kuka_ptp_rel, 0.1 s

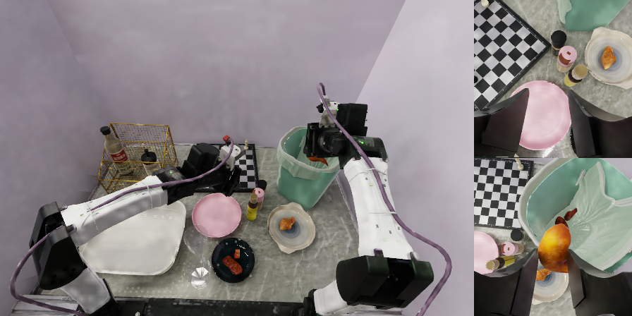R joints -5 88 101 -48 -11 -6, 415 -307 336, 82 12 -56, 14 -99 -1, 38. L joints -46 98 85 -18 -1 0, 351 -48 234, 61 -61 -51, -71 -71 0, 52. Camera -99 -64 803, 70 0 -71, 3 -100 2

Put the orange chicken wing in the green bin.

R: PTP_REL {A1 -1.11, A2 1.09, A3 0.10, A4 1.03, A5 -1.23, A6 -0.43}
R: GRIP(0.0)
L: PTP_REL {A1 -1.13, A2 0.86, A3 0.38, A4 0.40, A5 -1.03, A6 -0.56}
L: GRIP(53.2)
